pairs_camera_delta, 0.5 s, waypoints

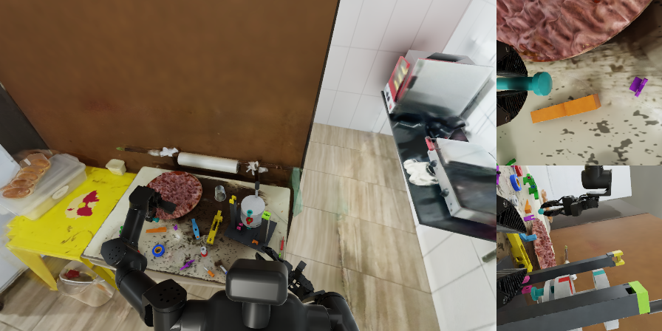R 58 406 1109, -76 -54 37, 62 -39 68, 40. L -526 283 1281, -27 62 73, -22 70 -68, 15. Camera 1207, 2 -68 -73

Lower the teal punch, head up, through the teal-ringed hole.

R: rotation rx=+0.0 ry=+0.1 rz=-0.1 grip=-1 | L: position x=+157 y=-44 z=-28 rotation rx=+12.2 ry=+17.7 rz=-22.6 grip=-15
